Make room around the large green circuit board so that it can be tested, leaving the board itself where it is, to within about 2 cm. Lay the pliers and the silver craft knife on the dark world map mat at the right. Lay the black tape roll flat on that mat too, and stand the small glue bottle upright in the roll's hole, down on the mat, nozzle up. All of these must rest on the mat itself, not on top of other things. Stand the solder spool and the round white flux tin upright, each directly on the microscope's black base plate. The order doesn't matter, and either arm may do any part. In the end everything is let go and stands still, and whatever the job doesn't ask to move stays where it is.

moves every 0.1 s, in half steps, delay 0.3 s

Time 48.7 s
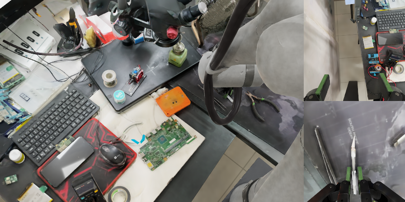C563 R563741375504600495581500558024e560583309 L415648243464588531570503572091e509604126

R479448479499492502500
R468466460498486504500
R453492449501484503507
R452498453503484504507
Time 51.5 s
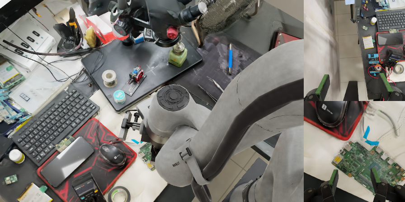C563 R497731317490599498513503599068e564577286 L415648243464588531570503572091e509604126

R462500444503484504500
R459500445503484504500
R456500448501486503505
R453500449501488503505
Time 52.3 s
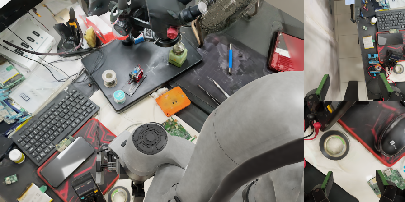C563 R481731295486599497491502600085e557578282 L415648243464588531570503572091e509604126

R475502477501492503505
R482502483501492503506
R485500484499494502505
R486500487500496500500
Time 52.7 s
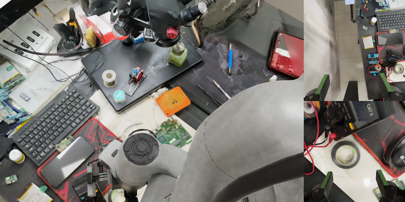C563 R476731290485599497483501599086e555579280 L415648243464588531570503572091e509604126

R488500492
R489500490500496500500
R490500489
R488500488499496502500
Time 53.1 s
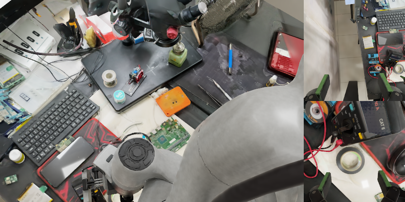C563 R474731287484599496480500598091e553579279 L415648243464588531570503572091e509604126

R493500492
R496500498
hold
hold
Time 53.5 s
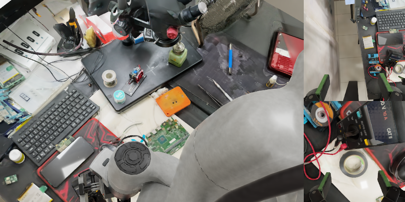C563 R472731285483598496477500597091e551579279 L415648243464588531570503572091e509604126

hold
R498520499
R496542498
R495552497
R492542498
R493524501
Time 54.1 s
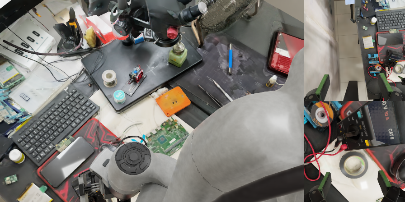C563 R472735285483599496477500597091e548581278 L415648243464588531570503572091e509604126

R496516500
R498508499500500500460
R498504499500500500460
R498500499500500500460
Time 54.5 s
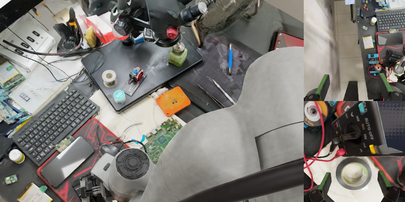C563 R471741285483599496477500597091e538584278 L415648243464588531570503572091e509604126

R498500499500500500460
R500500500500500500460
R503496499500500500460
R500488500500500500460
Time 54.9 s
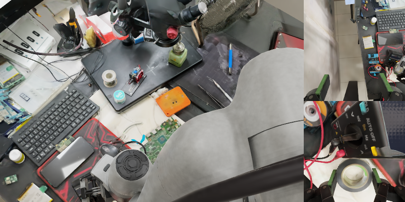C563 R471742285483599496477500597069e537585278 L415648243464588531570503572091e509604126

R500478500
R502464496
R503454499
R503448499
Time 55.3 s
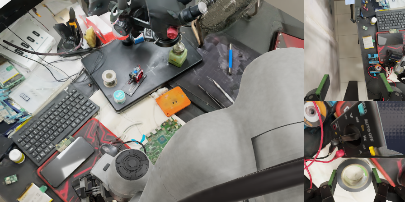C563 R471740285483599496477500597069e540583278 L415648243464588531570503572091e509604126

R504446500
R504468500
R504490500
R503504499
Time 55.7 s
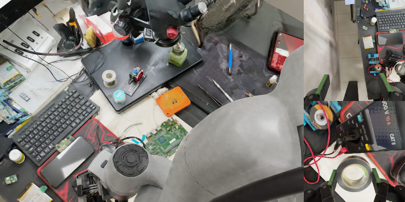C563 R471730285483598496477500597069e550580278 L415648243464588531570503572091e509604126

hold
hold
hold
hold
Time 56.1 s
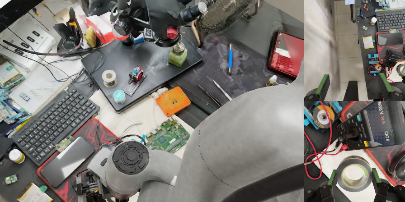C563 R471729285483599496477500597069e554579280 L415648243464588531570503572091e509604126

R516500517500504500490
R532500535500508500490
R543500554500512500490
R542500557500514500490
R537500562500514500490
R536500564502512501490
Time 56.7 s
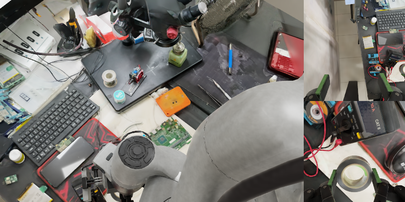C563 R476729291483599497483500599069e556578281 L415648243464588531570503572091e509604126

R533498562502512501490
R533500562500512500490
R532500564500514500490
R532500564500512500490
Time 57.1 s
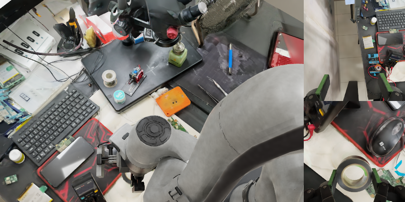C563 R484729304483599499493500600069e561578284 L415648243464588531570503572091e509604126

R534500560500512500490
R535500563500512500490
R535500561500512500490
R538498560500512500490
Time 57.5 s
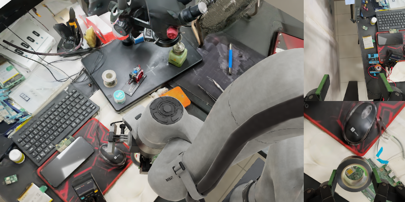C563 R490729317483599500504500600069e563578286 L415648243464588531570503572091e509604126

R542498557500512500490
R542500557500512500490
R543500554500512500490
R544500552500514500490
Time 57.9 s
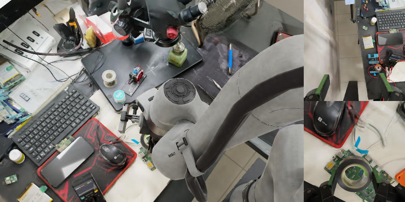C563 R497729328483598502513500599069e565578288 L415648243464588531570503572091e509604126

R549500552500514500490
R549498550500512500490
R551498546500512500490
R553498547500512500490
